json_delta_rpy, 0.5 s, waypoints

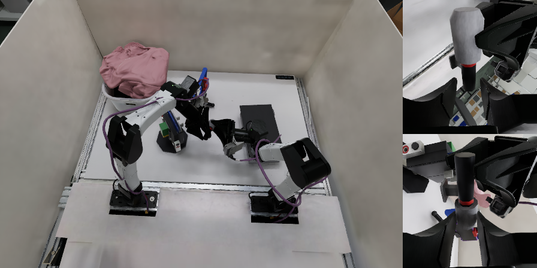R 286 -24 191, 11 99 0, 23 -3 97, 32. L 231 9 208, -23 -66 -71, -5 -72 69, 40. Camera -200 26 988, 49 0 -87, 4 -100 2

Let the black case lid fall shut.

{"right": {"grip": 0.17}, "left": {"position": {"x": -1.0, "y": -1.4, "z": 0.7}, "rotation": {"roll": -0.6, "pitch": 0.5, "yaw": -0.1}, "grip": 0.47}}
